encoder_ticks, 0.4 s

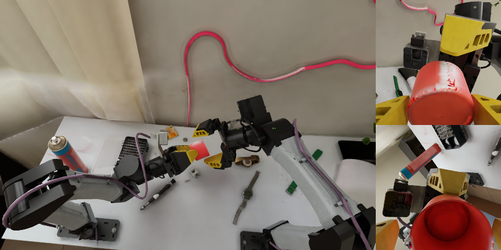R joints 27 79 73 -52 -53 74, 215 -50 266, -8 86 -51, -55 -46 -70, 84. L joints -54 84 23 77 11 -58, 205 -25 256, 40 -88 25, -61 -5 79, 54. Camera -95 -19 878, 53 2 -85, 8 -100 2
2356,2943,2873,1461,1441,2892,84,1437,3009,2307,2921,2178,1388,54

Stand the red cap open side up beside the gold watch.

2355,2931,2856,1477,1455,2897,84,1437,3009,2307,2921,2178,1388,13
